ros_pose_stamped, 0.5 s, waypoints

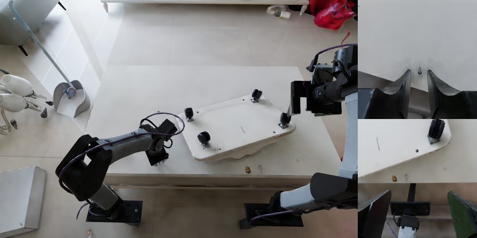R 277 -358 303, 46 -1 -89, -1 -100 0, 87. L 201 151 16, 18 10 -98, 45 -89 0, 25. Camera -112 49 849, 54 2 -84, 2 -100 -1
right_pose: {position: {x: 0.2768, y: -0.3575, z: 0.3028}, orientation: {x: 0.971, y: -0.007, z: 0.238, w: 0.001}}
right_gripper: {position: 0.0870}
left_pose: {position: {x: 0.2012, y: 0.1509, z: 0.0162}, orientation: {x: -0.968, y: -0.228, z: -0.101, w: 0.026}}
left_gripper: {position: 0.0251}

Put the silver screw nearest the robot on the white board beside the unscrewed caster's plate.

left_pose: {position: {x: 0.2019, y: 0.1511, z: 0.0142}, orientation: {x: -0.968, y: -0.229, z: -0.100, w: 0.030}}
left_gripper: {position: 0.0000}
